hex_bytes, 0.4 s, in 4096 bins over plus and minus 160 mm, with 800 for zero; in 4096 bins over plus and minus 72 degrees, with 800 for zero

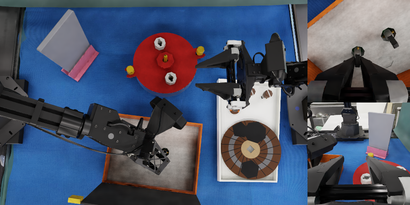R 95 592 192, -100 0 0, 0 0 100, 37. L -45 731 34, -1 100 -1, 75 0 -66, 6. Camera 792, -2 98 21, 100 2 0

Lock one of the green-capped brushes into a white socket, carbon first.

80080080080080080071981D7F266C7E781B80DFFF
